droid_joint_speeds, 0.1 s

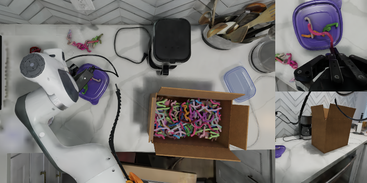R joints 27 34 14 -71 -7 105 -19, 581 431 110, 0 -1 -100, -85 52 0, 5. Camera 542 154 967, 3 -2 -100, 15 -99 3

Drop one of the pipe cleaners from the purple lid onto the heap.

[0.00, 0.01, 0.00, -0.03, 0.00, 0.03, 0.00, 1.00]
